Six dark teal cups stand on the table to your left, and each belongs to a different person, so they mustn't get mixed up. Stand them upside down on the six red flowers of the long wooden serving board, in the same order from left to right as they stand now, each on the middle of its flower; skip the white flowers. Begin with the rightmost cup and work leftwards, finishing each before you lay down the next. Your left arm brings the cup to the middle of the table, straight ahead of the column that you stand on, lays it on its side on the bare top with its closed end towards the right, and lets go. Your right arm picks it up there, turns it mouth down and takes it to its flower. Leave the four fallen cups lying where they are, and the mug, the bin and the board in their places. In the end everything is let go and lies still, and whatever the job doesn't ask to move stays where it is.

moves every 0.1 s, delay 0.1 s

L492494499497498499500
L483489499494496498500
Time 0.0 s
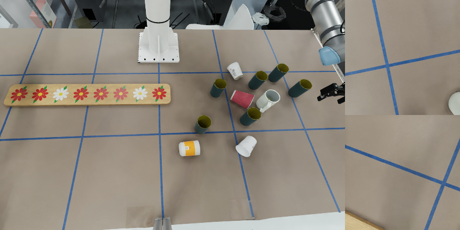C566 R313660325510599501409509459088 L690651342501600501401501514087

L465477497488491496500
L450467496483487495500
L439459496479484494500
L431453495477482494500
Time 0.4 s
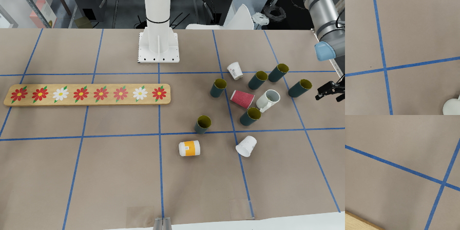C566 R313660325510599501409509459088 L684647341504600493400505507087

L427450495475482493500
L425448495475481493500
L442460496480486495500
L442459497480486495500
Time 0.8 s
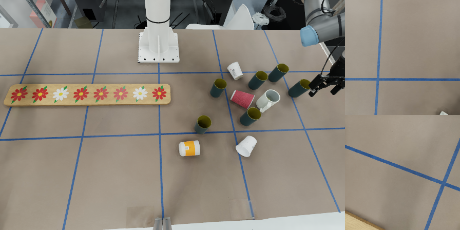C566 R313660325510599501409509459088 L667636340513596476401511491087

L441458497479485495500
L435455496478484494500
L430451496476482493500
L427449496475481493500
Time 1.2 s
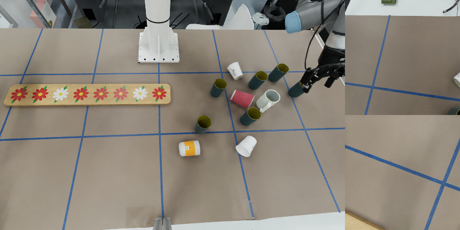C566 R313660325510599501409509459088 L651625339523589460404513474087

L425447496474481493500
L443459498480486495500
L443459498480486495500
L443459498480486495500
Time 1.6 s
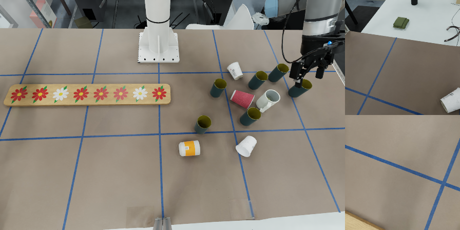C566 R313660325510599501409509459088 L637615338534579450410513459087

L444460498480486495500
L445461498481486495500
L454467498484489496500
L463473499487491496500
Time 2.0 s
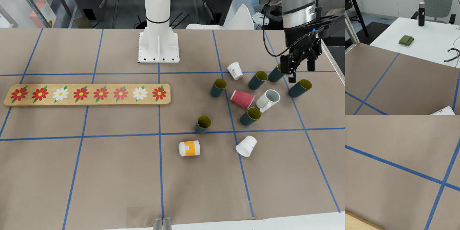C566 R313660325510599501409509459088 L624606337544569442416509447087

L475482499491494498500
L484488500495497498500
L491493500497498499500
L495496500
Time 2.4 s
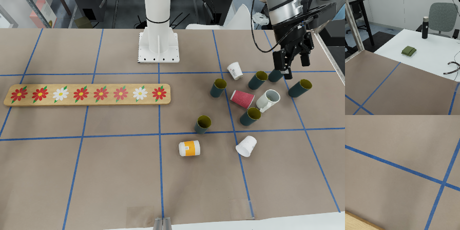C566 R313660325510599501409509459088 L617601337549563440419507441087

L497498500
L498498500
hold
hold
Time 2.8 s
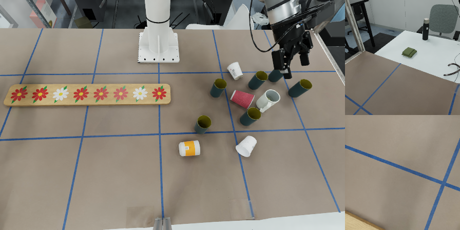C566 R313660325510599501409509459088 L616600337550562440420507441087

hold
L497503498
L489515492500499500500
L477533484499497500500
L461554475499495500500
L444575469498493499500
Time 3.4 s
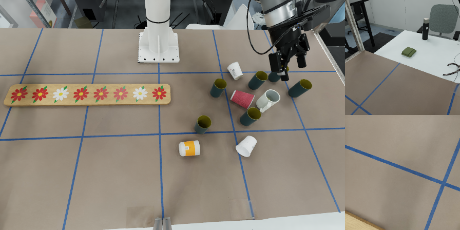C566 R313660325510599501409509459088 L614603335550562440420506440087

L426593467497492498500
L438577475497494498500
L427587479496494498500
L416594486495495498500
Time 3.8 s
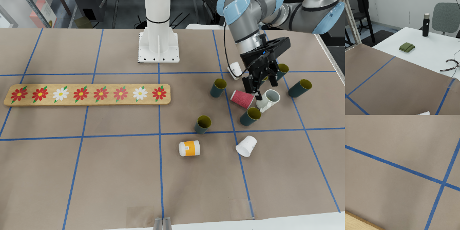C566 R313660325510599501409509459088 L599622327554560442424506435087

L431576491496496498500
L419585497495496498500
L411588505494497498500
L428571506495498498500
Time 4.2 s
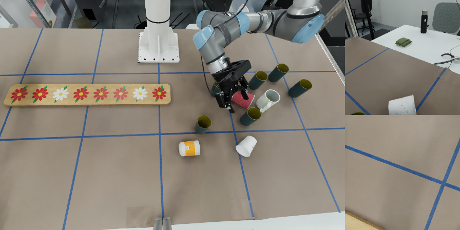C566 R313660325510599501409509459088 L581642325558557442427505432087

L420574513494499498500
L419572520494500498500
L418570524494500499500
L425563526494501499500
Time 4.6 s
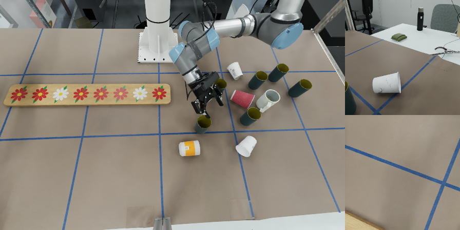C566 R313660325510599501409509459088 L562660327559553440428503431087

L441548522496501499500
L460532516
L477519510
L488510505
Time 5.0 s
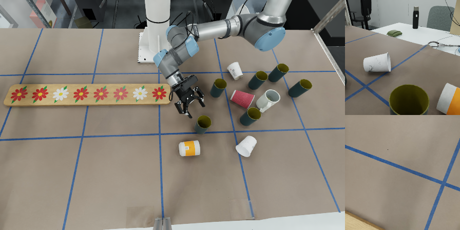C566 R313660325510599501409509459088 L547672332559550437427500431087

L495505503
L498503501
L499502500
hold
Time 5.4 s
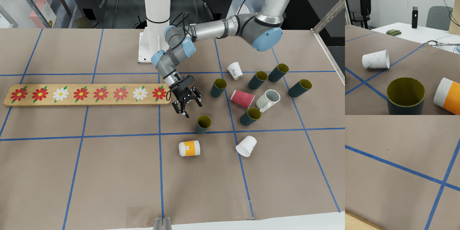C566 R313660325510599501409509459088 L545674333559550437427500432087

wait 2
L504504497
L507506494
L511508490
L515510488
L517511486
L517511486
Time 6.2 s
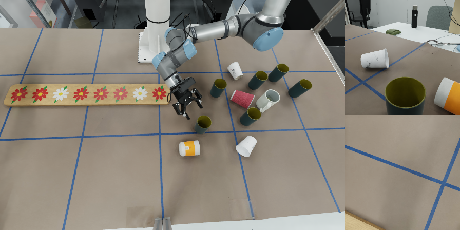C566 R313660325510599501409509459088 L546676331559550437427500432087

L517511485
L517511485
L517512485
L517512485
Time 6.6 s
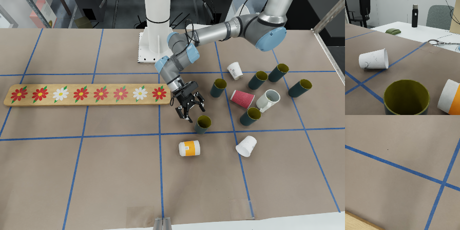C566 R313660325510599501409509459088 L549678328559550437427500432087

L517512485
L517512484
L517512484
L517512484
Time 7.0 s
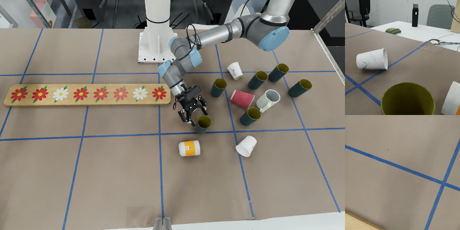C566 R313660325510599501409509459088 L553681325559550437427500432087

L515510487
L513509489
L509506492500499500460
L507504495500499500460
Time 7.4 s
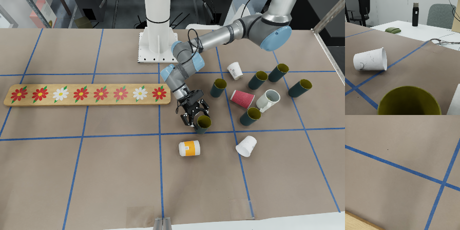C566 R313660325510599501409509459088 L556684322559550437427500432087

L505502497500499500460
L503501498
L503500499500500500460
L502500499500500500460
